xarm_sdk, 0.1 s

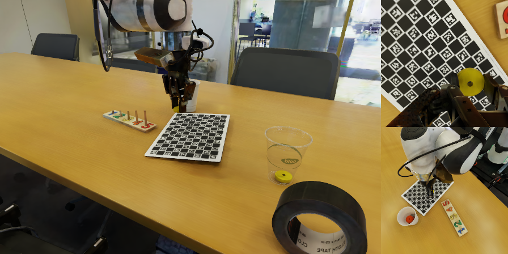R 628 -66 80, 0 -2 -100, 49 87 -2, 37. Camera -9 -370 352, 83 35 -43, 39 -92 1
arm.set_servo_cartesian([628.1, -66.0, 79.9, -178.8, 0.4, 150.4])
arm.set_gripper_position(358)

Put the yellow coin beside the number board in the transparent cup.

arm.set_servo_cartesian([599.6, -105.4, 97.1, -179.9, 0.2, 152.3])
arm.set_gripper_position(2)
